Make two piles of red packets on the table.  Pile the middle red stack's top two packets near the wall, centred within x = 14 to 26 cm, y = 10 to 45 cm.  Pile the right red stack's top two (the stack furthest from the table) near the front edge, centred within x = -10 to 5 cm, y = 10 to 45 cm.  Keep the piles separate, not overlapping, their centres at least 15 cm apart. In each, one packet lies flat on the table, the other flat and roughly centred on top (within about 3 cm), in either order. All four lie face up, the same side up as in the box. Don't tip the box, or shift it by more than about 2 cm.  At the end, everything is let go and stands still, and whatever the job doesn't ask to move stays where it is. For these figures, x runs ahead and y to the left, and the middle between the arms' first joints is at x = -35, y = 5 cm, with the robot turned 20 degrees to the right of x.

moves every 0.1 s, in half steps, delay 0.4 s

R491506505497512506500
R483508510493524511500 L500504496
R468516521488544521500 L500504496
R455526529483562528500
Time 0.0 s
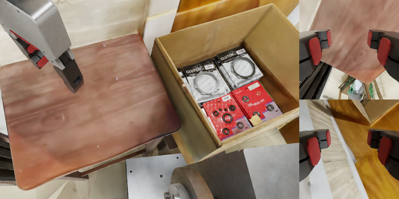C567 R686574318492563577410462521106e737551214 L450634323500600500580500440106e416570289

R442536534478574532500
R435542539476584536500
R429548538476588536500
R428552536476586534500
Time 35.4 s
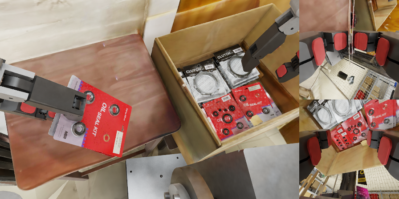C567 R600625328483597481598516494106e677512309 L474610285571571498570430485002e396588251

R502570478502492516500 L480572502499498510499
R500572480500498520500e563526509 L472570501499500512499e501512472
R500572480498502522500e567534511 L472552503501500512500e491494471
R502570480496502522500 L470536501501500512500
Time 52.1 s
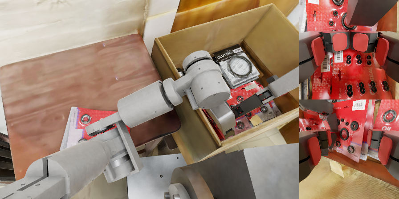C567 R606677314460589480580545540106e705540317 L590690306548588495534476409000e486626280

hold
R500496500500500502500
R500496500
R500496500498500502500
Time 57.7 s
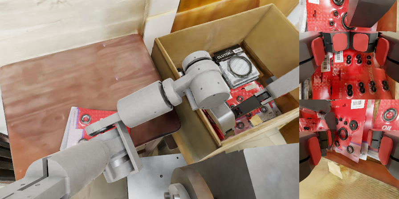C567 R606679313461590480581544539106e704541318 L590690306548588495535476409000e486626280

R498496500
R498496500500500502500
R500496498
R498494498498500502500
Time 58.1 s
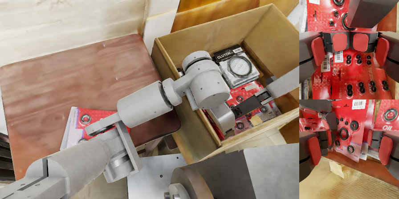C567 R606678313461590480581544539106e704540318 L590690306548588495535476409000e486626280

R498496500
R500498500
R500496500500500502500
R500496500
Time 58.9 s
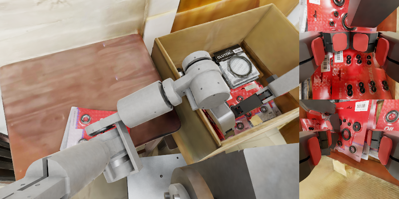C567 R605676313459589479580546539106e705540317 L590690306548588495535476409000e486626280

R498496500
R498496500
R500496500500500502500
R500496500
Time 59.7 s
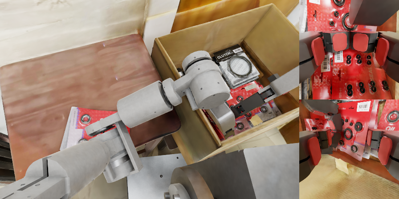C567 R604674313457588478579548539106e707541316 L590690306548588495535476409000e486626280

R498494498
R498496498
R498496500500500502500
R500496500
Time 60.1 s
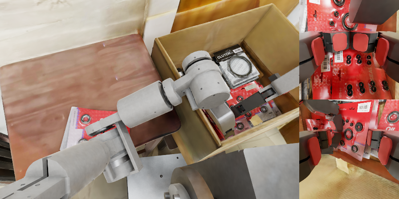C567 R604673313456587478578549539106e708541316 L590690306548588495535476409000e486626280

R500496500
R498496498500500502500
R498496500
hold
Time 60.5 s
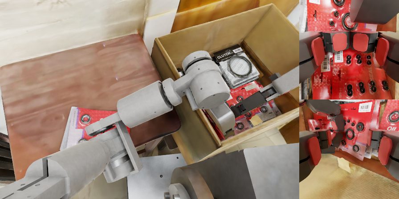C567 R604672313455587478578550538106e709542315 L590690306548588495535476409000e486626280

hold
hold
hold
hold
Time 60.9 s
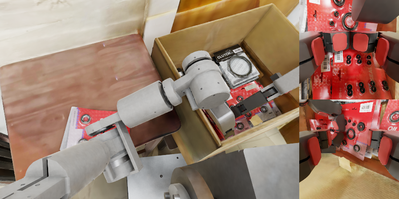C567 R603672313454586478577551538106e710542315 L590690306548588495535476409000e486626280

R506504503
R510508503500498498500 L500500500498500500500
R511514505501498494500 L502500500
R513518506501500494500 L502502500
R510520503
R508522505502500496500
R504520502
R500518500
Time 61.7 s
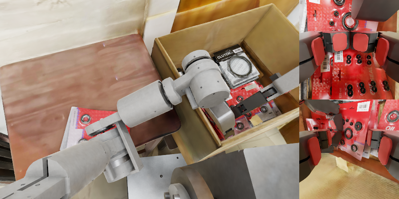C567 R605673313456587477578549539106e709542316 L590690305548588495535475410000e486626280

R496510498
R492504495498500502500 L500502500
R490500497498500504500
R491500495
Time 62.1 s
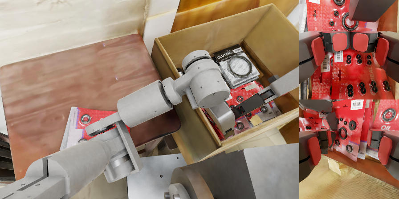C567 R607678314458588478579547539106e708543317 L590690305548588495535475410000e486626280

R489498495498500504500
R489496495497500506500
R491498495
R492498497500500504500
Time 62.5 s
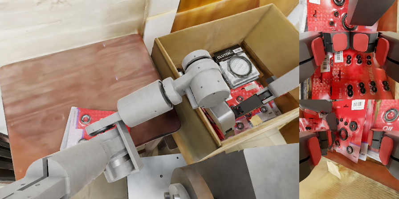C567 R606679313457588478579548539106e708544317 L590690306548588495535475410000e486626280

R496498500
hold
hold
hold
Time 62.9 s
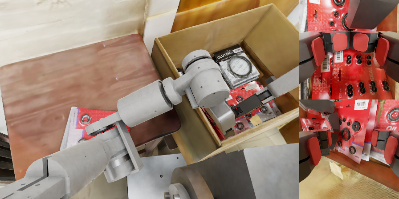C567 R604678313455586477578551538106e709546317 L590690306548588495535475410000e486626280

R498498500
R500496500
R500494500
R500492500502500498500
R500490500 L500500500
R500490500
R500494500500500502500
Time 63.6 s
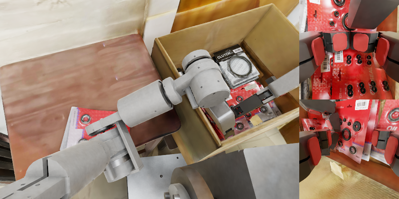C567 R604678313454586477577551537106e709546317 L590690306548588495535475410000e486626280

R500494500
R498494502
hold
hold
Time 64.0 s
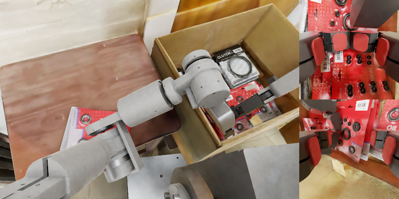C567 R604676312455586477578551538106e709545316 L590690306548588495535475410000e486626280

hold
R498498500500500502500 L500498500
R498496500
R498496498498498502500 L500498500500502500500
R498496500
R498496500
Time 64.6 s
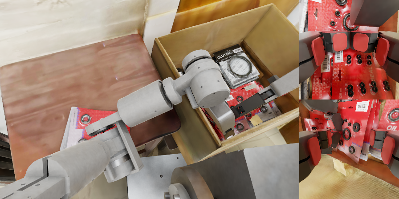C567 R604676313454586477577551538106e710545316 L590690306548588495535475409000e486626280

R498496500500500502500 L500498498
R498494498
R498496498
R498498500500500502500
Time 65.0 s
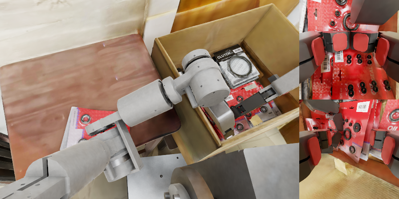C567 R604675313453585476577552537106e711545316 L590690305548588494534475409000e486626280

R496496500
R496496500
R496496498498500502500
R496496498
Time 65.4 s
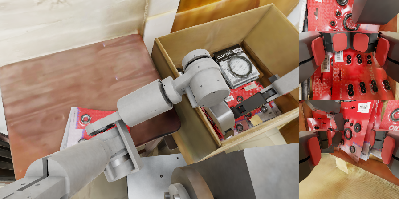C567 R604674312453585476576553537106e711545315 L590690305548588494534475409000e486626280

R498496500
R496496500
R496496500500500502500 L498500500
R496496498
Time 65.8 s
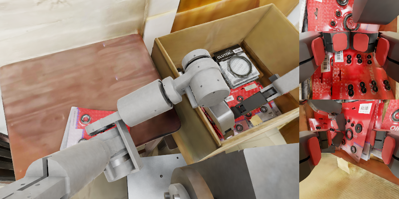C567 R603673312452584475575554537106e712546315 L590690305548588494534475409000e486626280

R496496500
hold
hold
hold
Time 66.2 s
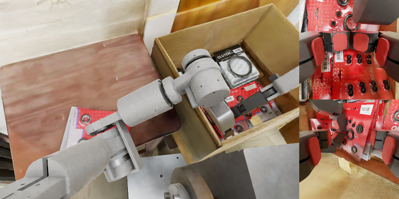C567 R602673312451583475575555537106e712546315 L590690305548588494534475409000e486626280

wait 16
R500496498500500502500
R500496500
R498496500500500504500
R498494500
R500496500
R500496500
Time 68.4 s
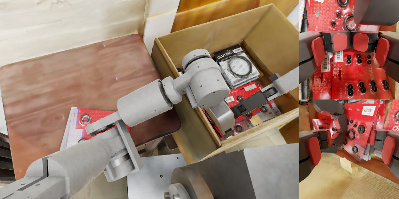C567 R602672312450583475575556537106e713546315 L590690305548588494534475409000e486626280

R500496498498500502500
R500496498
R500494500
R500494500500500502500
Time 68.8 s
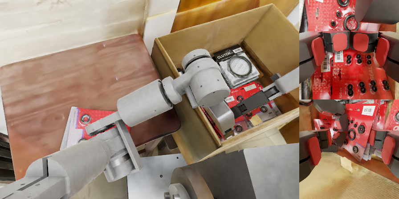C567 R602671312449582475574557536106e714547314 L590690305548588494534475409000e486626280

R500496500
R498496500498500504500
R498496500
R500494500e498492498
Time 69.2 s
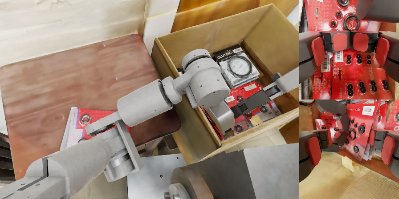C567 R602670312448581474573558536106e714547314 L590690305548588494534475409000e486626280

R500496500e498490498
R498496498500500502500
R500496500
R500494500500500502500
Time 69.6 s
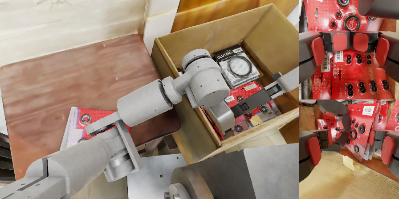C567 R602669312446580473572560535106e715548313 L590690305548588494534475409000e486626280

R498494500498500504500
R498494500
R500496500
R500498500
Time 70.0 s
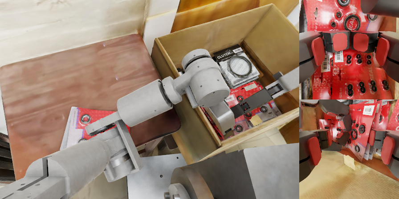C567 R601668311446580473571561535106e716547313 L590690305548588494534475409000e486626280

R498496500500500502500
R500494500
R500494500500500504500
R498496500 L500498500
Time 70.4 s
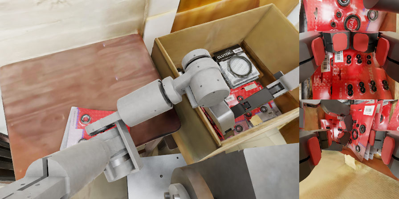C567 R601667311445578472571562534106e717548313 L590690305548588494534475409000e486626280

R498496498e494492501
R498496500498500502500e494490501
R498494500
R498494498
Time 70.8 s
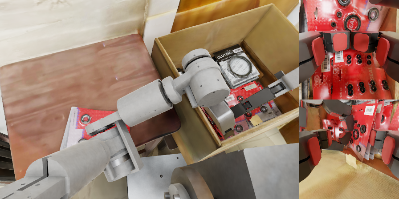C567 R601666311443577472569563534106e717548312 L590690305548588494534475409000e486626280

R500496498
R500496498498500502500
R498494498
R498494500
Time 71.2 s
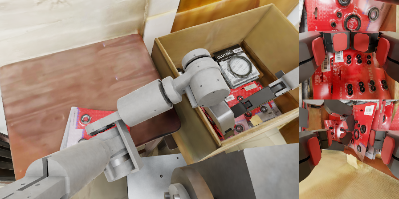C567 R601666311442576471569564533106e717547312 L590690305548588494534475409000e486626281

R498496500500500502500
hold
R500496500
R498496500
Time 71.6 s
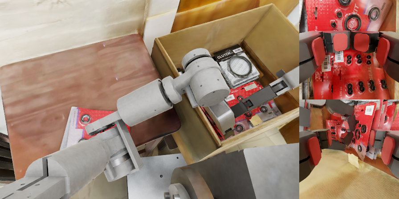C567 R600664311442576471568565533106e717547312 L590690305548588494534475409000e486626281

R498494498500500502500
R498494498
R498496498
hold
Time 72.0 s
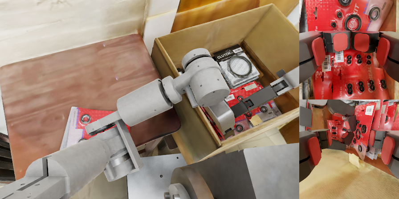C567 R600664311441575471568566533106e718547311 L590690305548588494534475409000e486626281

hold
L500500500
hold
R500500502 L500500500
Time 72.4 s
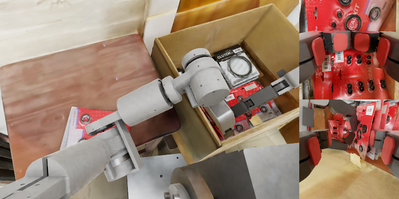C567 R600663311440575471567566533106e718547311 L590690305548588494534475409000e486626281

R500500504 L498500502
R497500506 L498500504
R495500511 L498500504
R494500513498500502500 L497500506
R494500513 L497500508502500500500
R494500513e485492508 L497500508
R492498515e483490510 L497500506
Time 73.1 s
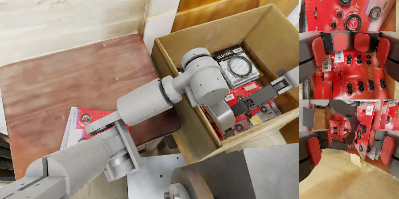C567 R600663312440575470567567533106e717547312 L590690306548588494534475409000e485626281

R492498513 L497500506
R495500511 L497500506
R497500510 L498500504
R497500508 L498500502
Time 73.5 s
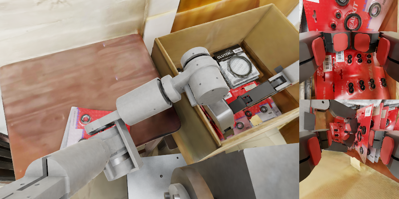C567 R598663314440574470567567532106e715548313 L589690306548588494534475409000e485626281

R500500504
hold
hold
hold
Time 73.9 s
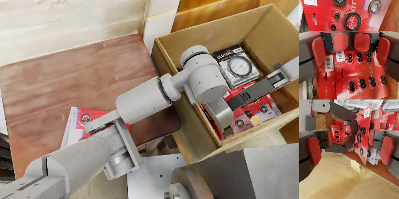C567 R597662316440574470567567532106e714547314 L589689307548588494534476409000e485625281

R498500504 L498502502
R497500506 L498502504
R495500509 L497500506
R495500511500500498500 L495500508
R493500511 L495502509
R493502509 L495502508
R495502508502500498500 L497502508
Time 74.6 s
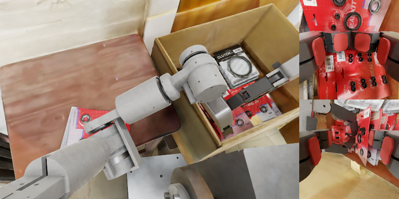C567 R597662317440574470567567532106e713547315 L589690308548588494534476409000e485625282

R497500506e492490501 L497502506
R500500504 L498500504
hold
hold
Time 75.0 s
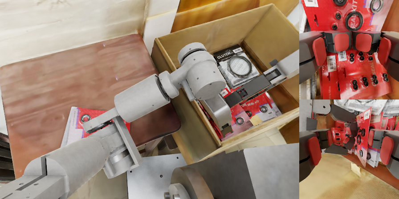C567 R596663319441575470567567532106e711547316 L588690309548588494534475409000e484625282

hold
R502502498 L500502498
R505504494 L500502496500498500500
R507508493 L503502494
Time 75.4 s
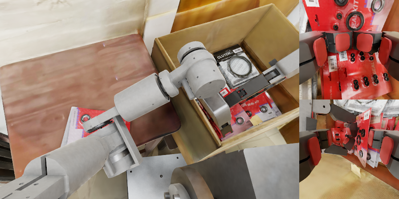C567 R595663319441575470568566532106e710546317 L588690310548588494534475409000e484625282

R507508489502500498500 L505502492
R509510491 L503502492
R509510493502500496500 L503502492
R510510501503500492500 L503502494
R511510507503500492500 L500502496
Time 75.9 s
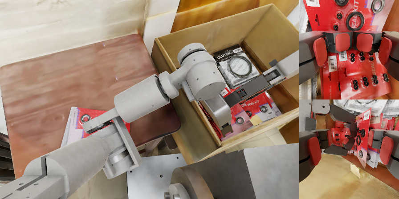C567 R596663319441575471567566533106e711546316 L588690310548588495535476409000e484625282

R511508511505500492500
R510508515505500491500 L500502498
R500508534503500492490
R489508549503500494490
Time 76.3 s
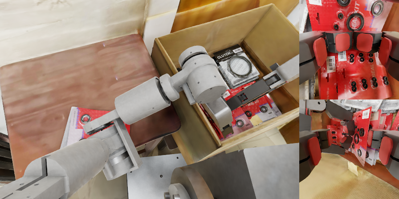C567 R598665317444578472570563534106e710545316 L589690309548588496535476409000e484626281

R477508560502500496488
R471508565500500496490
R468512553500500496496
R468514537500500498491
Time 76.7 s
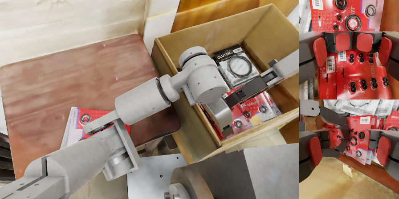C567 R599667324448582474573558537096e705543318 L589690309548588496535476409000e484626281

R473514523500500498491
R476512517500500498494
R487506509500500500508
hold
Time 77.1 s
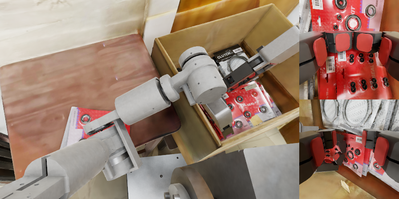C567 R593669337451584476575555537078e695545323 L589690308548588495535476409000e484626281

Re494492499
Re492492499
hold
hold
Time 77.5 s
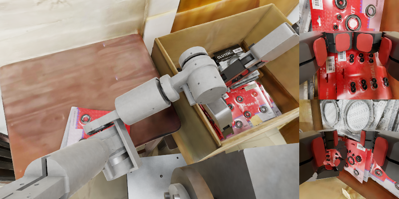C567 R589671340451584476575554537071e690547326 L589690308548588495535476409000e484626281

hold
hold
hold
hold
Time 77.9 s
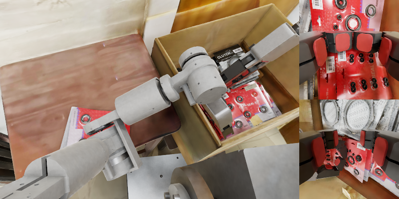C567 R589671339451584475575555537071e690546326 L589690308548588495535476409000e484626281

hold
hold
hold
hold
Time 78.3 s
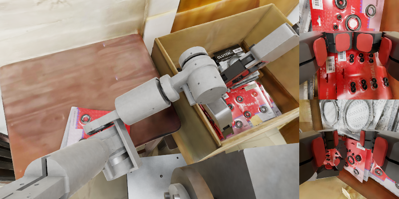C567 R589671339451584475575555536068e690546326 L589690308548588495535476409000e484626281

hold
hold
hold
hold
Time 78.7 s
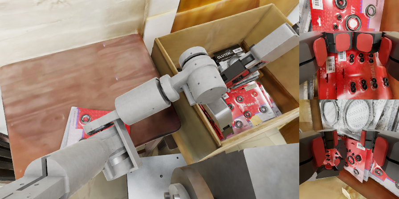C567 R589671339451584475575555537073e690546326 L589690308548588495535476409000e484626281

hold
hold
hold
hold
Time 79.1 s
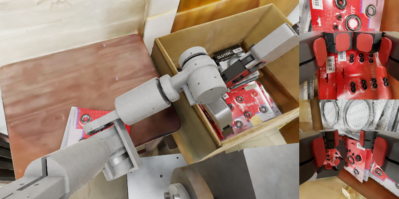C567 R589671339451584475575555537068e690546326 L589690308548588495535476409000e484626281

hold
hold
hold
hold
